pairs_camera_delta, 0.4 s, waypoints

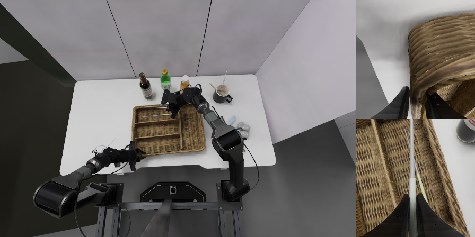R -52 -53 946, -52 25 82, 17 -91 38, 6. L -187 194 934, 52 14 84, -9 -97 22, 17. Camera 1012, 1 -35 -94

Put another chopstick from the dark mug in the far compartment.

R: position x=-29 y=+6 z=+34 rotation rx=+2.8 ry=-3.0 rz=-14.8 grip=-6 | L: position x=+0 y=+0 z=+0 rotation rx=+0.0 ry=+0.0 rz=-0.1 grip=-9
